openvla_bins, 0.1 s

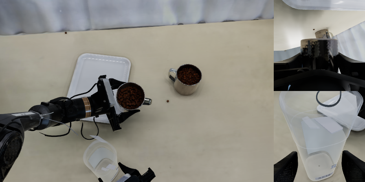R -63 218 695, -54 -38 75, 79 -54 29, 57. L -17 22 799, 86 -16 48, -29 -93 21, 79. Camera 820, 0 -48 -88

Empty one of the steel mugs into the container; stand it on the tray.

128 128 128 128 128 128 143 122 128 118 141 126 135 98
